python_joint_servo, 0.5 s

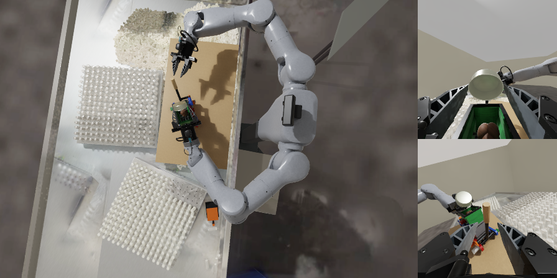R joints 1 -31 -19 -64 98 5 69, 524 -187 251, 26 95 -15, 90 -29 -32, 39. L joints -16 -49 51 -97 -110 -56 -27, 484 -12 290, 38 -88 29, -92 -40 0, 66. Camera 334 175 1167, 1 -7 -100, -99 -10 0
right.servo_j([0.016, -0.549, -0.340, -1.121, 1.706, 0.083, 1.208])
right.gripper.move(0.039)
left.servo_j([-0.285, -0.859, 0.884, -1.695, -1.920, -0.973, -0.474])
left.gripper.move(0.066)

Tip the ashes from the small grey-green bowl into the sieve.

left.servo_j([-0.288, -0.856, 0.886, -1.699, -1.919, -0.974, -0.473])
left.gripper.move(0.025)
